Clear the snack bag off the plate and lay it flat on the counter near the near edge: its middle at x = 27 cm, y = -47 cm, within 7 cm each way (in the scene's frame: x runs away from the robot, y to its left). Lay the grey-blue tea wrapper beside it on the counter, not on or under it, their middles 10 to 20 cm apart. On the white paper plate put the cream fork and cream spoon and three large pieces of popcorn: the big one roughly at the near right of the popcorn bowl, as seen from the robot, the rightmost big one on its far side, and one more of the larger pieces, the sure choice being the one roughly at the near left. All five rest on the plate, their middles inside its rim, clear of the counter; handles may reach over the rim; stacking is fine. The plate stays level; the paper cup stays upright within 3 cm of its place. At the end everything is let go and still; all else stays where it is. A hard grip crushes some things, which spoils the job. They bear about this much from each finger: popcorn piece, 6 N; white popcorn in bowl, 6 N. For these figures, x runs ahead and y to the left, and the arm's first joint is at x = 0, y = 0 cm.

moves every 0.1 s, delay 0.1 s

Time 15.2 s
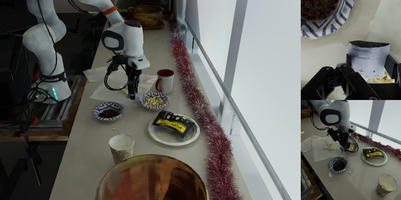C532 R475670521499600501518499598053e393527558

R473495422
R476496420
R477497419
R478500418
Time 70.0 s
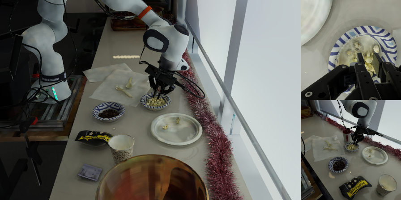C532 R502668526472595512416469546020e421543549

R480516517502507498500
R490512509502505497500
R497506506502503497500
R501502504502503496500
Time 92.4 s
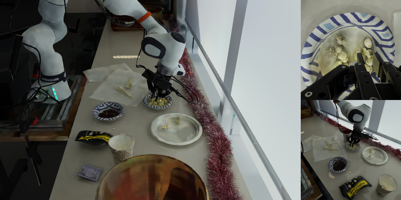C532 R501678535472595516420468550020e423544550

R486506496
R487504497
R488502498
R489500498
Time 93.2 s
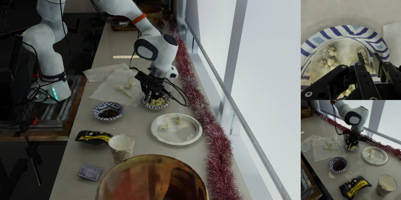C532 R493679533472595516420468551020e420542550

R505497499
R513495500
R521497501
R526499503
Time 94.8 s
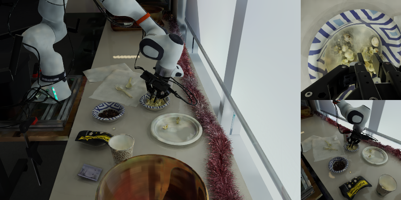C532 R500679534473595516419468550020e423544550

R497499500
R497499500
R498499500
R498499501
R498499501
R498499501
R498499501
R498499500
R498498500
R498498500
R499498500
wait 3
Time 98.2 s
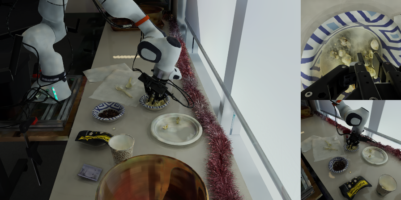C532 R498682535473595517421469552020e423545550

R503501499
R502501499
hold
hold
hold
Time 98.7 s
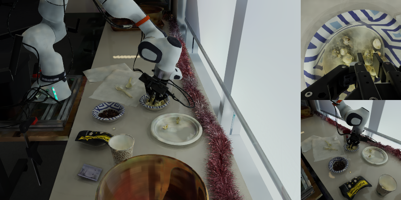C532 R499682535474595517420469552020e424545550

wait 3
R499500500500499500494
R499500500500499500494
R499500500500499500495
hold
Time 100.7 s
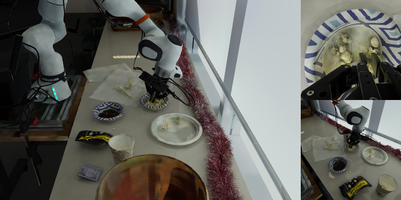C532 R499678535473595516420469551015e422544550

R498471500
R498479500
R497484501
R497486501
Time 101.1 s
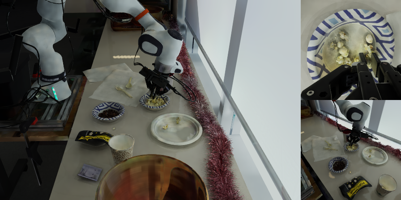C532 R499674535474595516420469551015e420542551

R497486501
R498487501
R499489500
R499493500
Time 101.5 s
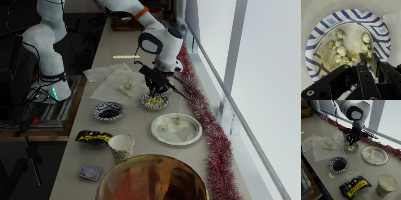C532 R499671535473595516420469551015e419541551

R499498500
R499502501
R499504501
R499504501
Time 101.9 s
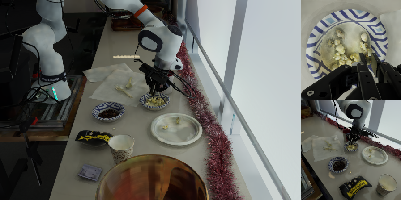C532 R499670535473595516420469551015e418540552

R500503500
R501502500
R502502500
R502502500
R502502500
R502502500
R504498496
R506494492
R514493475
R522492459
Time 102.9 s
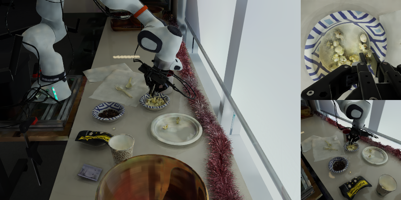C532 R499670534474595516420469552015e419541551

R530494441
R535498429
R538503423
R540507421500498503500
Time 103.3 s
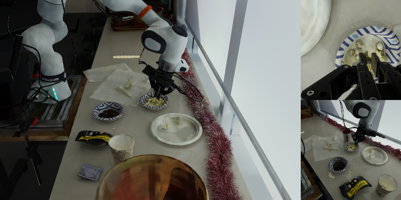C532 R507667517476596517420471553015e423546545

R539514428500498503500
R537520435500497503500
R530531452500497503500
R523538465500497503500
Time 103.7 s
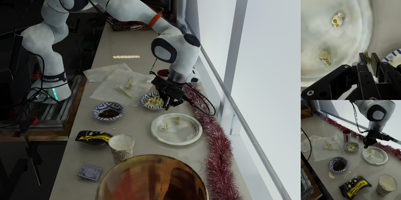C532 R515671498476596518421470553015e431558537

R515536479500497503500
R509530488499497503500
R505517492499497502500
R504506493499497502500
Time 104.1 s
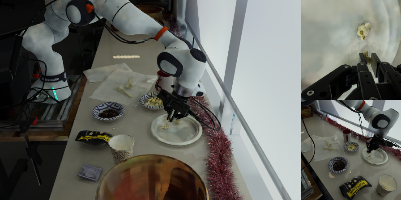C532 R518680495475595519421469553015e435568533

R503499494498497501500
R503497494498497501500
R501498495499497501500
R500498495499497502500
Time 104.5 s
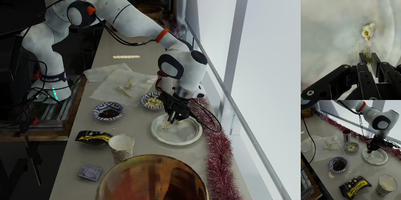C532 R519681494475595518421469553015e436569533

R500499497499498502500
R500500498
hold
hold
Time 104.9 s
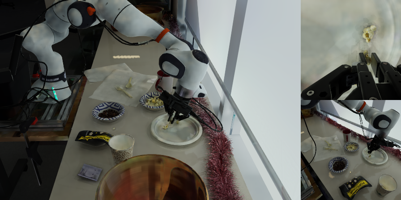C532 R519681493474595517420469552015e437570533

hold
hold
hold
hold
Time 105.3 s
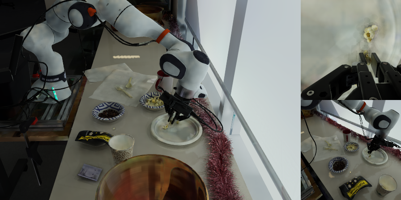C532 R519681493473595517420468552015e437571533

hold
hold
hold
R500500501500500500511
R500500501500500500511
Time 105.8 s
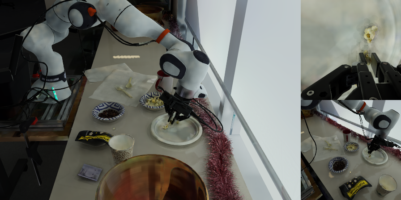C532 R519681493473595516420469552017e437571533

R500500501500500500509
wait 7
R500490500
R501480500500501499500
R497470506500507499500
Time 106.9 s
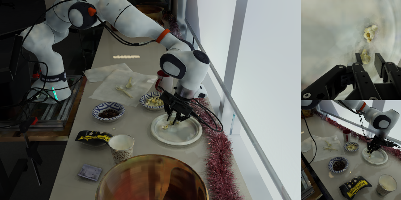C532 R519681493473595516420469552026e437570533

R492463513499512498500
R481464526499520497500
R470469539499527496500
R461478548497532495500
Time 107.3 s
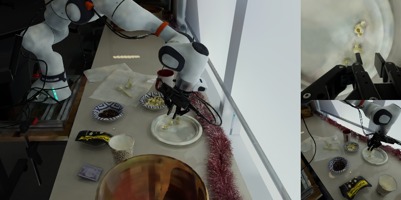C532 R518672496477596518428471563026e433562536

R454485554496535495500
R449490557496536495500
R446492558496537495500
R446492557495537496500
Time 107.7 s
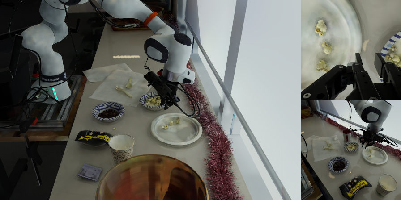C532 R509669509486597520451476584026e422547543

R446492555494537496500
R448491554494537496500
R449491554494537496500
R450491553494537496500
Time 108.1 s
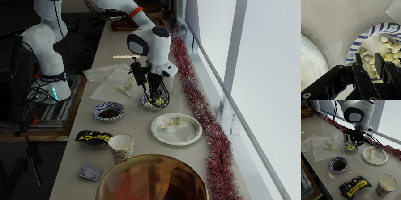C532 R497669523493598517483482597026e410535552

R450491552494537496500
R451491551494537497500
R452490550494537497500
R452490548493537498500
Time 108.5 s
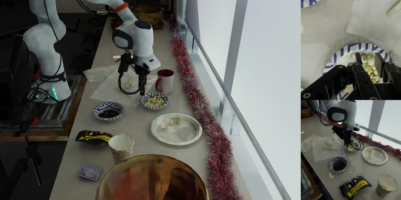C532 R484668538499599513518488598026e397529560

R453491547492536499500
R453492546492536499500
R454494545492535500500
R456499542493534500500
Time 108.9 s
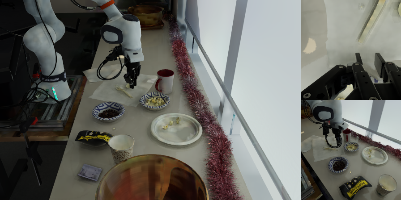C532 R472667552499600506551495586026e385525566

R459504539493532500500
R469511527495525499500
R479517516496517498500
R488513505497510498500
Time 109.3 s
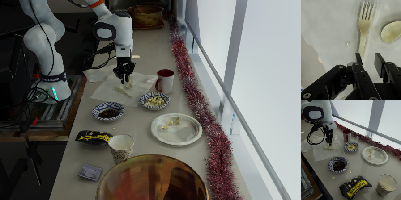C532 R462670563498600502571500570026e378524569

R494509500498506498500
R499504499498504498500
R501503499498502498500
R501503499
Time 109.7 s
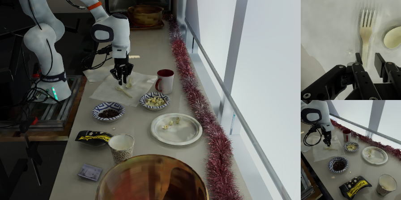C532 R460671564499600501574500567026e378524570

R501503499
R500503498
R499502498
R500501497
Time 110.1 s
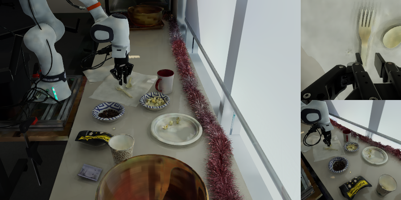C532 R460672564500600500575500567026e378524570

R500500498
hold
hold
hold
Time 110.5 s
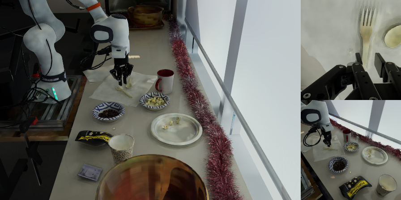C532 R460672563500600500575500566026e379524570

hold
R501508500500501500500
R501515501500503500500
R500525501501503500500
R500532502501503501500
R500531501
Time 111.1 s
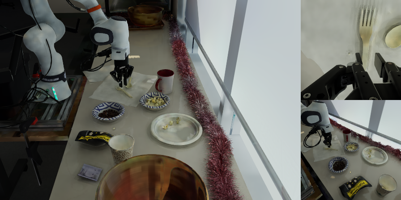C532 R461677563501600500576499565026e383525569

R500526501
R501517501
R503508500
R504502500
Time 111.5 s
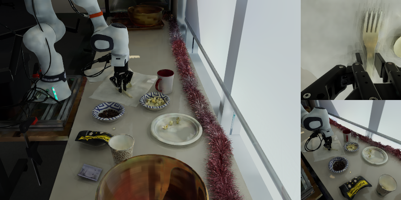C532 R459683564500600500577500564026e391526567

R505499500
R505499500500501500474
R504499500500501500474
R503500499500500500477
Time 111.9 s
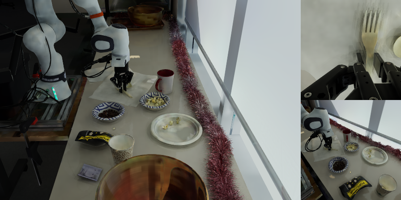C532 R460683564500600500577499564014e392526567

R501501499500500500486
R500501499500500501490
R500501500500500501490
R500495500500500501490
R499489500
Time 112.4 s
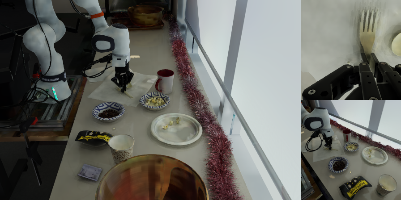C532 R461683564501600500577499564010e391526567

R498478500
R498467500
R497463500
R496463502
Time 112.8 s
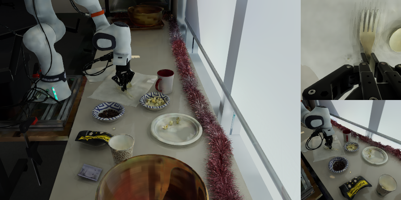C532 R462679563499600500578501563010e388525568

R494472504
R493481506
R493489507
R492494508
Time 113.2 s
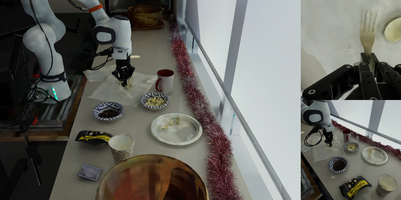C532 R462673562500600499578501563010e381524570

R493495507
R495496504
R497497501
R499499499
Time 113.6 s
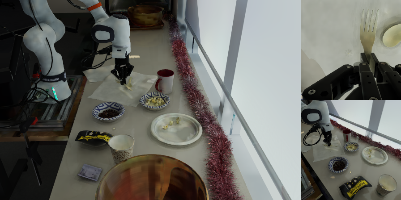C532 R461672564500600500577500564010e379524570

hold
hold
hold
hold
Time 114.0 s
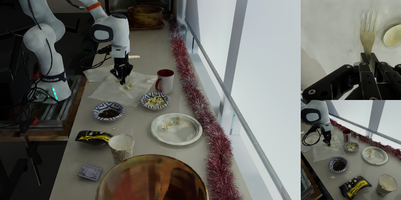C532 R460672564500600500577500564010e378524571

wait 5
R503493497500499500490
R506485495500497500490
R517480481500490500490
R527476468500484499490
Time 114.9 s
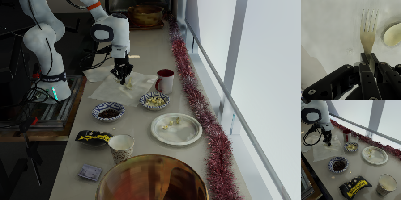C532 R462670562500600501575500566010e378524570

R536479454500479499490
R540485445499475500490
R543493440498473501490
R545501438498472502490
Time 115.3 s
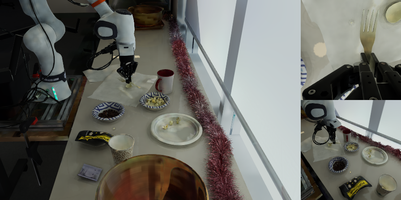C532 R472663550503600502558497581010e381524567

R547506437498471503490
R548507437498471503490
R549507437498471503490
R549506437498471503490
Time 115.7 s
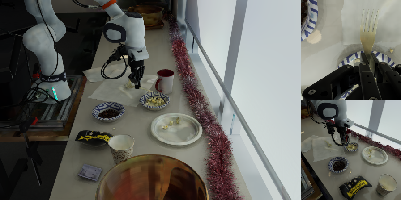C532 R483663535502600502536497593010e390526562

R549506437498471502490
R549505437498471502490
R549505437498471502490
R550505437498471502490
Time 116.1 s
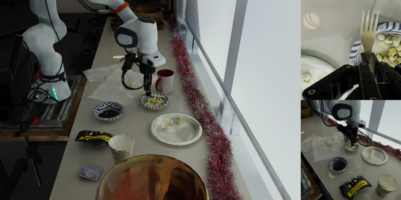C532 R496664519501600501508498600010e403531555

R550505437499471502490
R551505436499471502490
R551508437499472501490
R551511438499472501490
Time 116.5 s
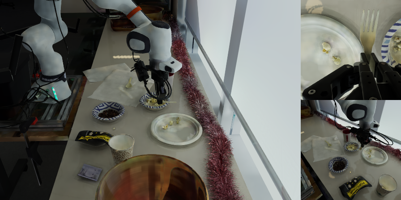C532 R510664500501600501475499597010e415540547

R546520444499475501490
R542527450499478501490
R532536461499484501490
R525542471499488501490
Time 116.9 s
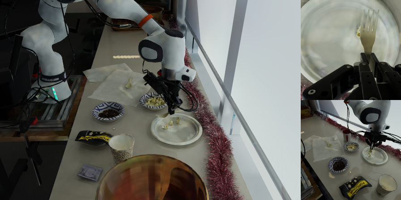C532 R521670487500600501454499589010e425550539

R516538481499493501490
R512531487499496500490
R510518489
R508507490
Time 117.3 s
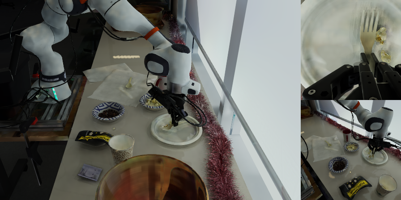C532 R523680485498600502449498586010e430558535

R507500490
R506497491
R505497491
R504499492
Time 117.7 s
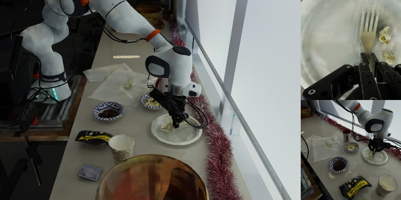C532 R524681484499600501448498586010e431560535

R503500493
R502501495
R502501498
R502501500
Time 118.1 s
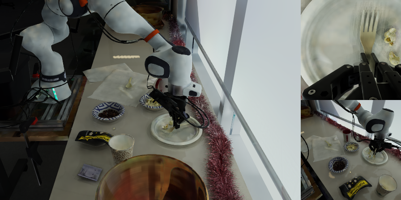C532 R524680482500600500448500585010e430560533

R502501501
hold
hold
hold
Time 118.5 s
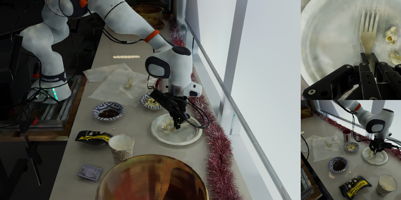C532 R525681482500600500448500586010e430560533

hold
R499500500500500501520
R499500500500500501520
R499500500500500501519
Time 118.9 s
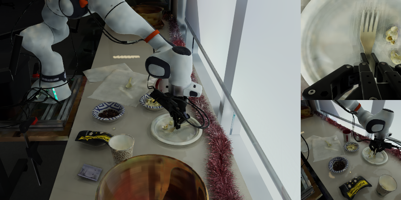C532 R525681482500600500449500586019e430560533

R499500500500500501510
hold
hold
hold
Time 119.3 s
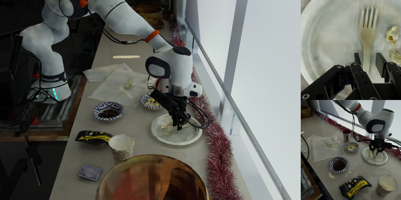C532 R525681482500600500449500586030e430560533

R498499501
hold
hold
hold
hold
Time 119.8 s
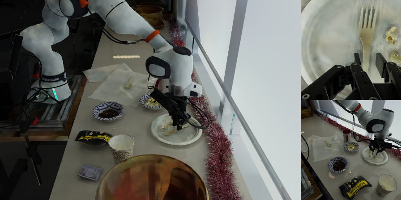C532 R525681482499600500449499586030e430560533

R499489501
R498479502
R494466511500497500500
R488457520500495500500
